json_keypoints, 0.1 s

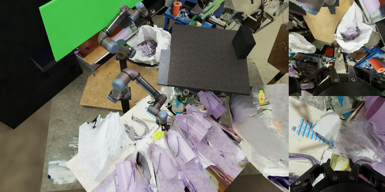R 380 -755 426, 6 -6 -100, 85 -53 8, 70. L 370 332 724, 48 1 -88, 1 100 2, 40. Camera 122 -1442 2481, 4 45 -89, 100 -8 1
{"right": {"points": [372.4, -748.7, 545.8, 341.6, -731.9, 422.6, 417.6, -779.1, 429.9]}, "left": {"points": [311.7, 330.8, 829.3, 370.1, 361.7, 724.7, 369.4, 302.1, 723.7]}}

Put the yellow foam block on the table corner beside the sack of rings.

{"right": {"points": [368.9, -744.0, 549.3, 346.0, -731.8, 426.6, 407.4, -770.0, 432.8]}, "left": {"points": [311.7, 330.8, 829.3, 370.1, 361.6, 724.7, 369.4, 302.2, 723.7]}}
